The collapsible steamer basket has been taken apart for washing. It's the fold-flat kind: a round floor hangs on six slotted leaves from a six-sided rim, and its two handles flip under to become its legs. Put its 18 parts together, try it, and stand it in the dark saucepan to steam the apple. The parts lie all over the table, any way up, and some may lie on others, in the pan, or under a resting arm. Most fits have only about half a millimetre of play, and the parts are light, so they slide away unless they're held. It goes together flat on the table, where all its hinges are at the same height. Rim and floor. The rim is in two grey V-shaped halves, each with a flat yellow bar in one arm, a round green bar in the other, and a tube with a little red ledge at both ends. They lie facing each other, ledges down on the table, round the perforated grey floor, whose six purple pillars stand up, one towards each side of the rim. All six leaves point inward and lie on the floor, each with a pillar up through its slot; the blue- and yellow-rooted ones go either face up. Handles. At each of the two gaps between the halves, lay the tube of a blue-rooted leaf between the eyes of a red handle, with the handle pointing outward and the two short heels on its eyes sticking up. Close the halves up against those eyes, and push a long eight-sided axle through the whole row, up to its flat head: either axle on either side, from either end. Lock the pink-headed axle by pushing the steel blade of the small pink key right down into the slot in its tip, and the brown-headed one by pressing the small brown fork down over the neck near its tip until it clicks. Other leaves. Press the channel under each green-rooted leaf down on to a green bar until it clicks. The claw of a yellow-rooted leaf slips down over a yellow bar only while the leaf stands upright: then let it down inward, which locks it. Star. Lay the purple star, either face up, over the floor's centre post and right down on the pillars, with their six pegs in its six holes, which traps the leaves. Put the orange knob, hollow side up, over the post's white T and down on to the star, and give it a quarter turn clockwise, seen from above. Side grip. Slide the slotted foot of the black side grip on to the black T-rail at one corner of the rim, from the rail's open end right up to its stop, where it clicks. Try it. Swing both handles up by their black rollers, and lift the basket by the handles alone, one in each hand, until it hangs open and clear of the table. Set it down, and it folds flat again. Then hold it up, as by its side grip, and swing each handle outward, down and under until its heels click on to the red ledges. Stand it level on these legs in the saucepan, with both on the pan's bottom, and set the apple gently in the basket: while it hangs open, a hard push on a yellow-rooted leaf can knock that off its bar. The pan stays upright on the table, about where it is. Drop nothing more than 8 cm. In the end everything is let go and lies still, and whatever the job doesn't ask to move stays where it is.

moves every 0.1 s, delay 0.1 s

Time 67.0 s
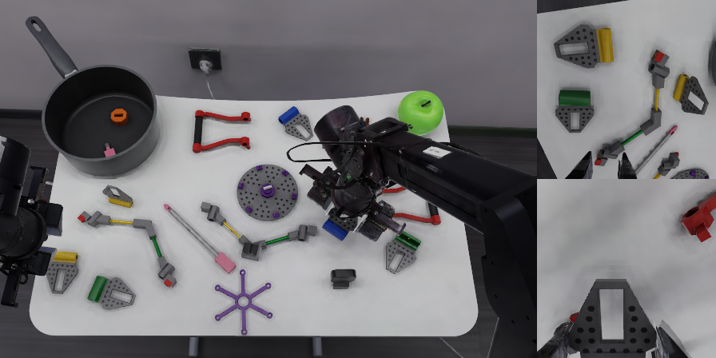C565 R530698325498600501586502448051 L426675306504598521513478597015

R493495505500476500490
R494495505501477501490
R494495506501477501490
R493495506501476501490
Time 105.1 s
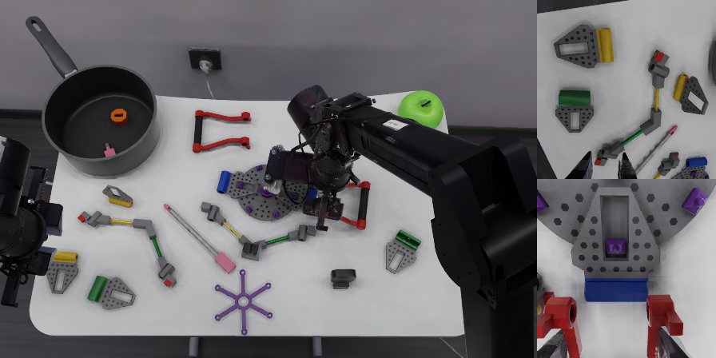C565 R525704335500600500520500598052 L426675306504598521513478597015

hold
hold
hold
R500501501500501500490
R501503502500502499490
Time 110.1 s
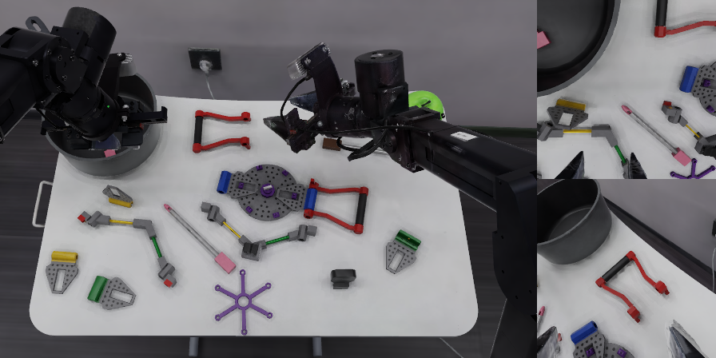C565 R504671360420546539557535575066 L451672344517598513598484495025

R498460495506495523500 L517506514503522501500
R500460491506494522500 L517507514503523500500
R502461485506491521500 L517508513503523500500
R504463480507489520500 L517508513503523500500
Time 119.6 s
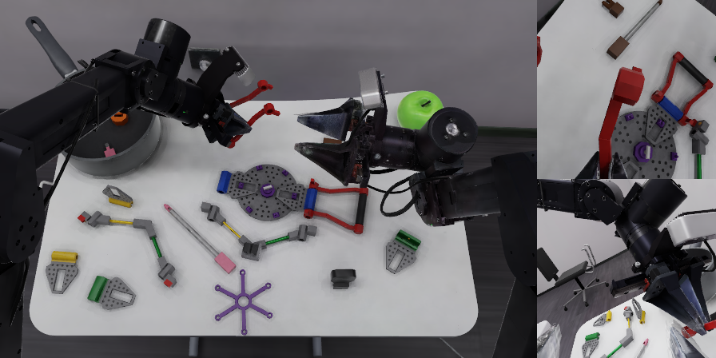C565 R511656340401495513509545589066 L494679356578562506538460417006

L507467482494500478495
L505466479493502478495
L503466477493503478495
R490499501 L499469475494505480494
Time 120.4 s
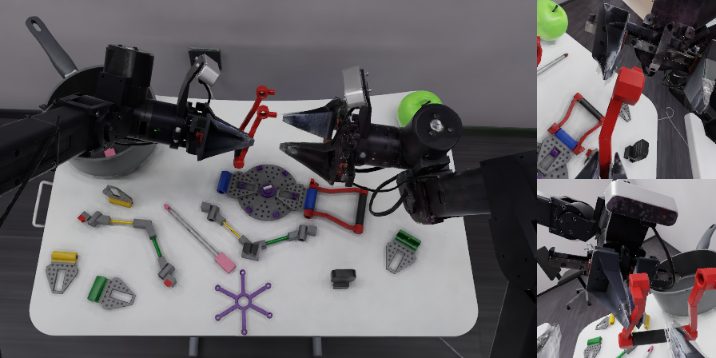C565 R504655339401495511507545589066 L495661340597525494512435425006

R501502503 L496492489499503493494
R500501502 L496492488499504493494
R500501502 L497492491500503494494
R500501502 L498493492500503495494
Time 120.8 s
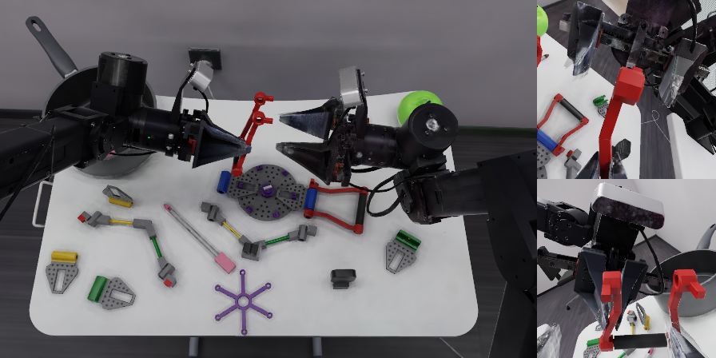C565 R504655340401495511508545589066 L494660336598519491506432427006

R500501502 L498493493500503496494
R500501502 L498493493500503496494
L498494492500503496494
L498495494500502496494
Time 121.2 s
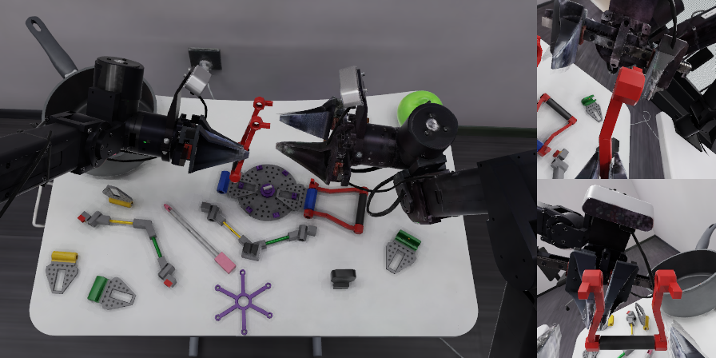C565 R504655340401495512508545589066 L494658333598515488502430428006

L498496497501501497494
L499496500
L500497500
L500497500
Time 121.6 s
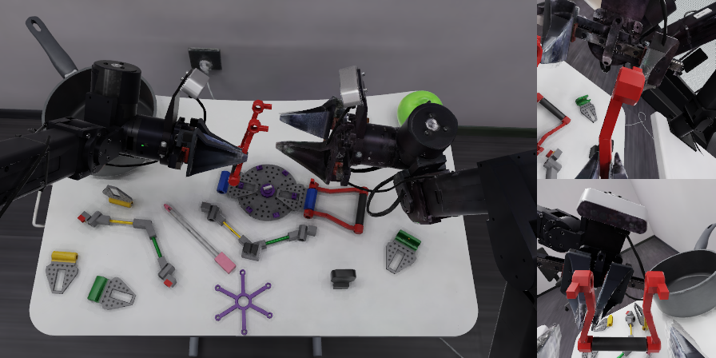C565 R504655340401495512509545589066 L493658332598513487500430429006

L499497500
L499497500
L499497500
L500498500
L500498500
L500497500
L499498500
L499498500
L500498500
L500498500
L500498500
L499498500
L499498500
L500498500
L500498500
L499498500
L499498500
L500498500
L500498500
L499498500
L499498500
R491500501 L500498500
R485501502499500500500 L500498500
R483501502 L499498500
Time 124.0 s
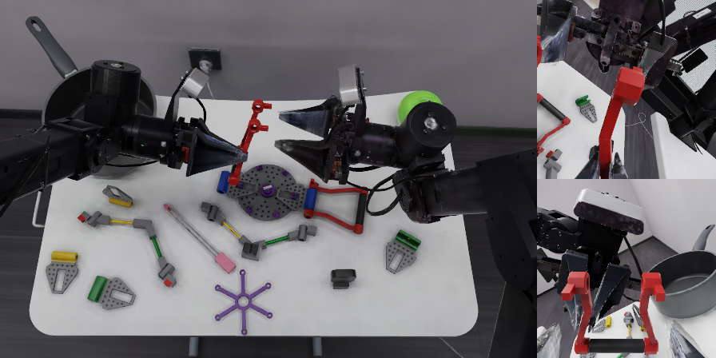C565 R502655341401495513509545589066 L493658332598513487500430429006

R489501501498501501500 L499498500
R491500502 L500498500
R493499503 L500498500
R492498502 L499498500
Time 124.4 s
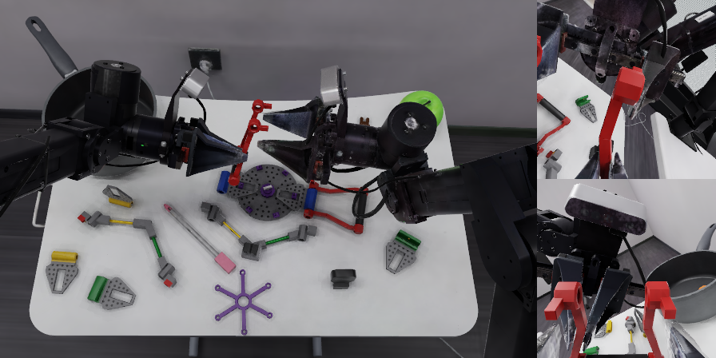C565 R498656341401494514510546588066 L493658332598513487500430429006

R493499501 L499498500
R493500501 L500498500
R493500501 L500498500
R494500501 L500498500
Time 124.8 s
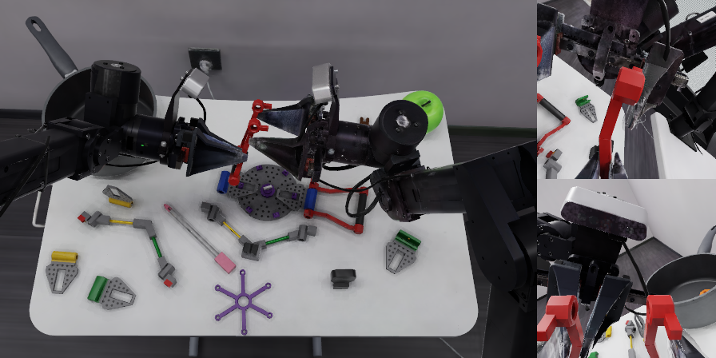C565 R495656342401494514510547588066 L493658332598513487500430429006

R497500501 L499498500
L499498500
L500498500
L500498500
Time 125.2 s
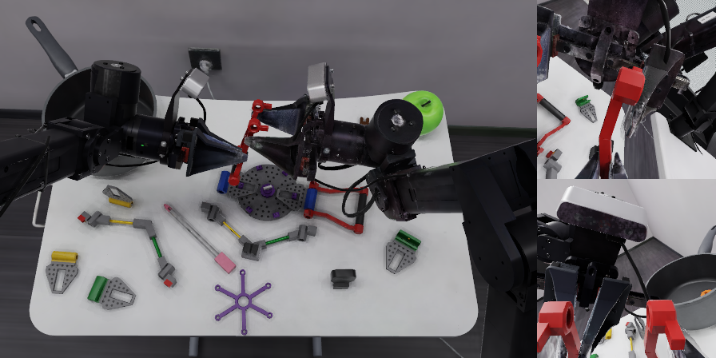C565 R494656342401494514510547588066 L493658332598513487500430429006

R500499500501499500460 L499498500
R500499500501499500460 L499498500
R500500499500499500460 L500498500
R500500498500500500460 L500497500
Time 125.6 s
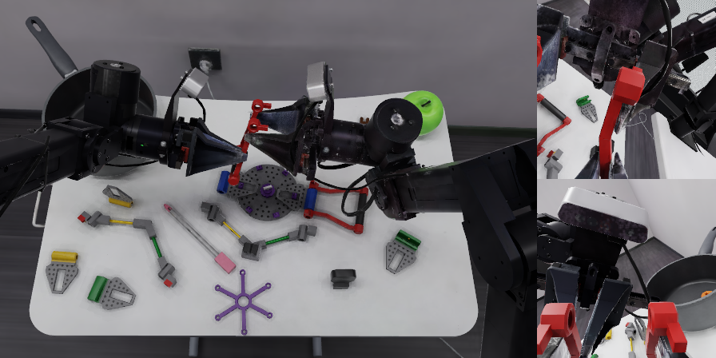C565 R494655342401494513509547588052 L493658332598514488501430429006

R500500498500500500460 L499497500
R500500499500500500460 L499497500
L500497500
L500497499
L500497500
L499497500
L499497500
L500498500
L500497500
L500497500
L499497500
L499497501
L500497500
L500497500
L500497500
L500497500
L499497501
L499497501
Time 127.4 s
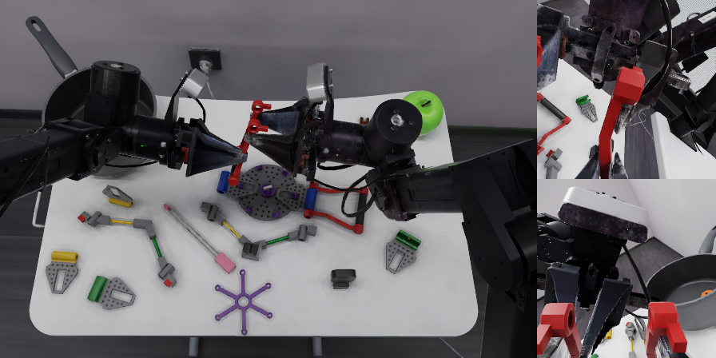C565 R494656342401494514509547588052 L493658332598514488501430429006

L500497500
L500497500
L500497500
L500497500
L500497501
L499497501
L499497501
L500497500
L500497500
L500497500501501498514
L500497500501501498509
L500497501502501498506
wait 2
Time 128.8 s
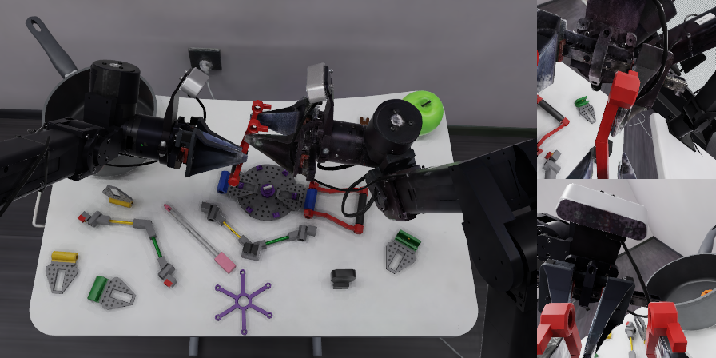C565 R494656342401495514509547588052 L493657332598513487500430429015

hold
L494498501
L490498502
L488499502
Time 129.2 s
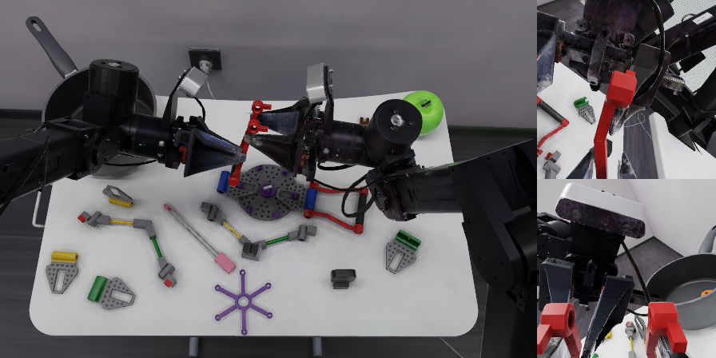C565 R494656342401495514509547588052 L492657332598512487499431428015

L490499501
L492498500
L493498500
L492498500
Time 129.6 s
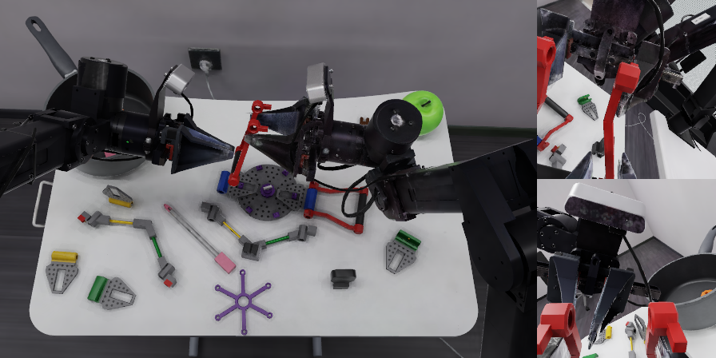C565 R494656342401495514509547588052 L488657333598512487499431428015

L493498499
L495499499
L498499499
hold
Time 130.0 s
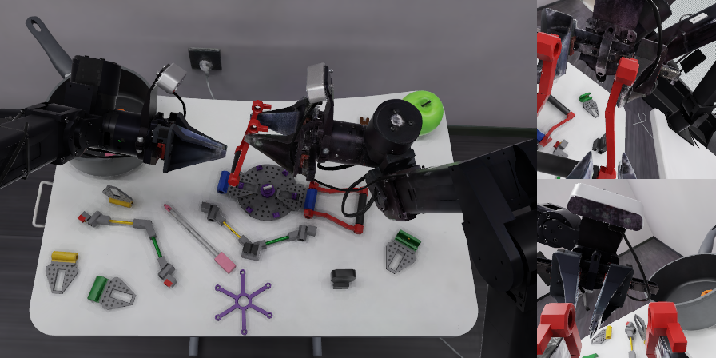C565 R494656342401494514509547588052 L486657333598512488499431428015

hold
hold
L494498500
L488498501
R500493500 L488499500499498505500
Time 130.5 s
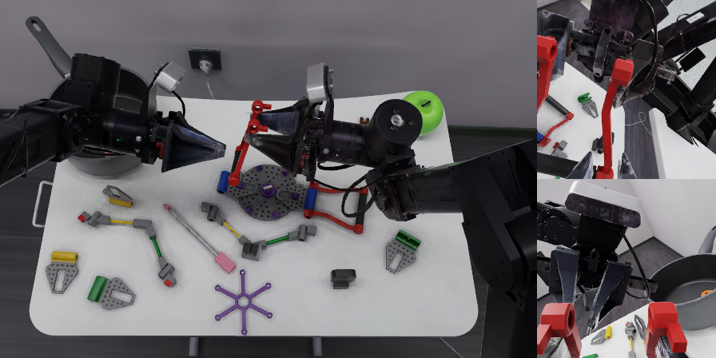C565 R494656342401494514509547588052 L484655333598512487499432427015

R500485500 L491501498498496510500
R497481505495500499490 L491505496498493515500
R494482511490501499490 L488507496499490518500
R491489516483502499490 L484512495498489520500
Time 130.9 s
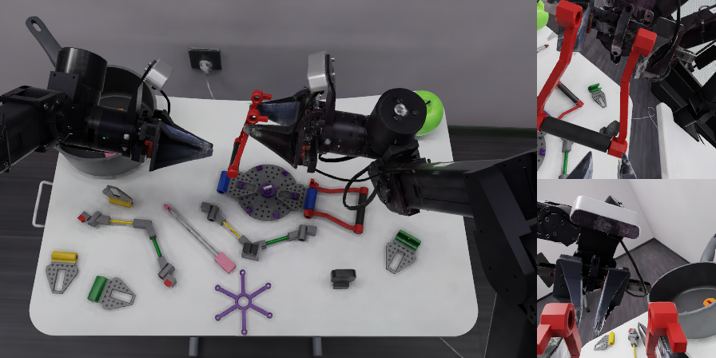C565 R493648343401495514510549587052 L481655332596526494514431428015

R489495519479503499490 L481515495496489521500
R488500519477504499490 L478517494496489521500
R489503518476505498490 L476518493496489521500
R489506517476505498490 L474517491497489521500
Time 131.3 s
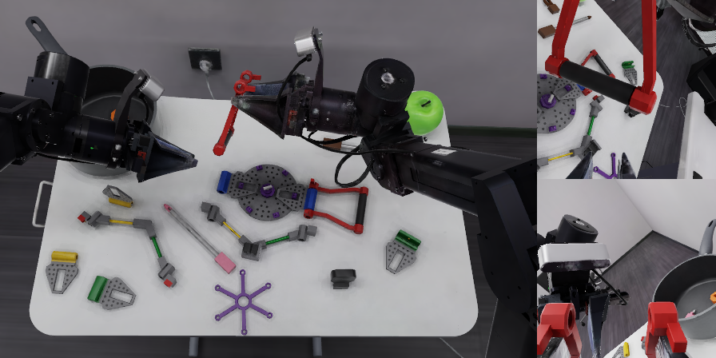C565 R489646350402500518514569571052 L474659330587549504539436434015

R489508517476504498490 L472517490497489521500
R488509516477504499490 L470517489497489521500
R488511515476505498490 L469517489497489521500
R489512514476505498490 L467517487497489521500
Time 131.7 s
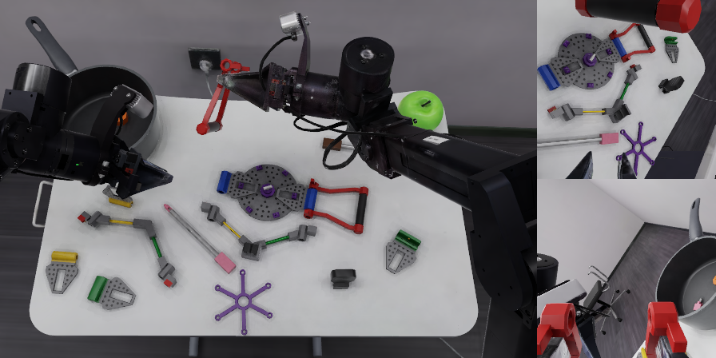C565 R484647356403508523519585549052 L464664325572569513561447441015

R489512513477506498490 L465517486497489521500
R490513512477506498490 L463516484497489522500
R490514511477506497490 L462515483497489522500
R490514510477506497490 L461514482497489521500
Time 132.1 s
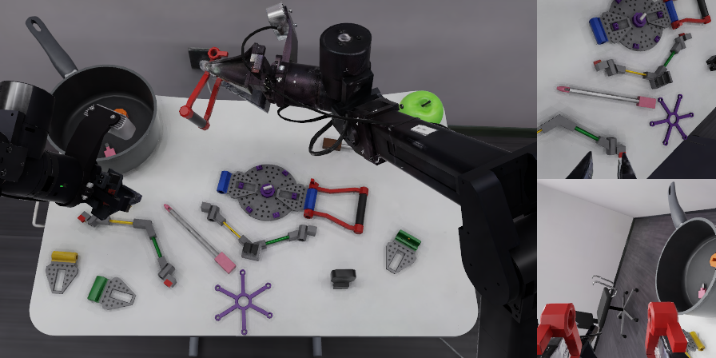C565 R480650361405517527524594523052 L452668319551584518579464450015

R490515509478506497490 L460513482497490521500
R494512505485504498490 L472510488498493515500
R495512504485505498490 L472509487498493515500
R493512506483506497490 L467509484498492517500
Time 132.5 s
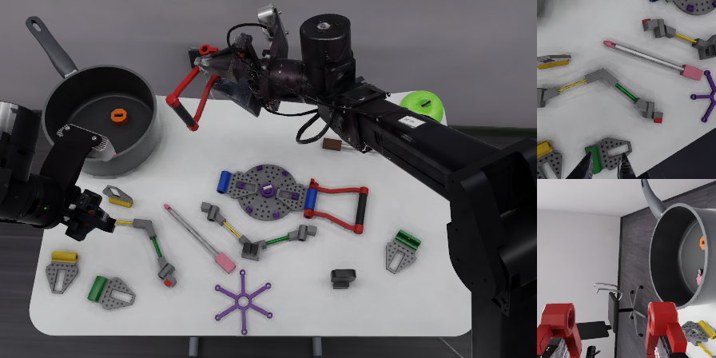C565 R477653363407526528527596501052 L442671314532593520588479458015

R495511505487505498490 L472508486498493514500
R495513502486504498490 L472510486498493514500
R494514503484505497490 L468512483499492517500
R495512503486505497490 L471510485499493515500
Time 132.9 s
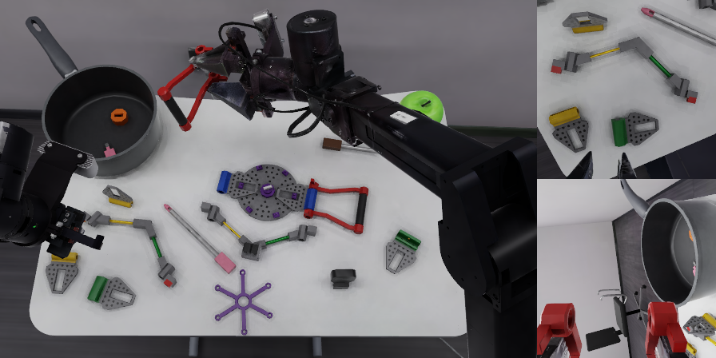C565 R475656365410534529529594482052 L432674308514597521593494465015

R495513502485506497490 L483506493499496509500
R494515502482507496490 L492503498499498504500
R494518502480509495490 L495502499499498503500
R494520500479509495490 L495502499499498503500
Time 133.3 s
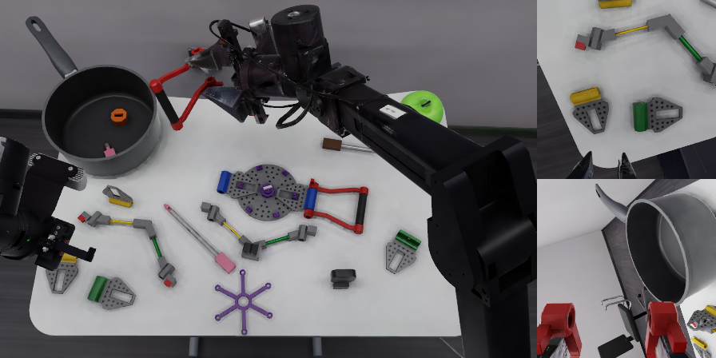C565 R472660365414543529531587462052 L429675306508597521594499467015

R495521498479510495490 L495502499499498503500
R496520497479510495490 L495502499
R497520497479510494490 L496502499
R497521496480510494490 L496502499
